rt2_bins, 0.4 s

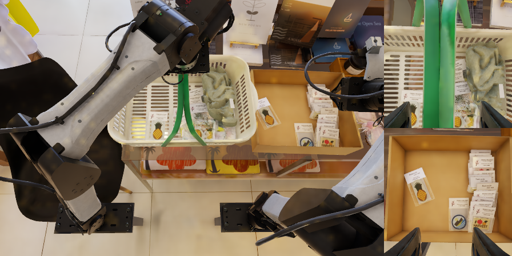R 252 -377 272, 49 0 -87, 0 -100 0, 45. L 342 -15 259, 50 -3 -87, 4 -100 6, 60. Camera -22 -9 752, 37 -4 -93, -1 -100 4

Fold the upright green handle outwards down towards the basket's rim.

0 128 128 128 128 128 128 138 121 127 147 129 128 126 100
